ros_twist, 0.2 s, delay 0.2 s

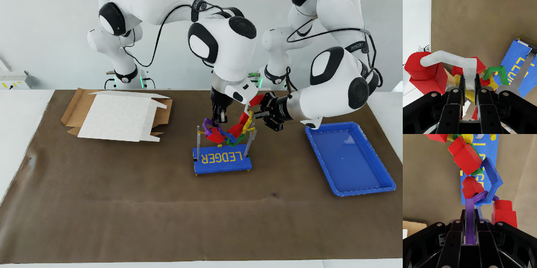R 541 26 241, 2 -11 -99, 100 9 1, 14. L 506 183 235, -47 -41 -78, 76 26 -59, 14. Camera 1041 -46 876, -58 3 -82, 2 100 2

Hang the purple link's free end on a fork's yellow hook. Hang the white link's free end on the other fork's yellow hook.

right_twist: {linear: {x: 0.000, y: 0.000, z: -0.040}, angular: {x: 0.00, y: 0.00, z: 0.00}}
right_gripper: {position: 0.000}
left_twist: {linear: {x: -0.001, y: 0.001, z: -0.012}, angular: {x: 0.00, y: 0.00, z: 0.00}}
left_gripper: {position: 0.000}
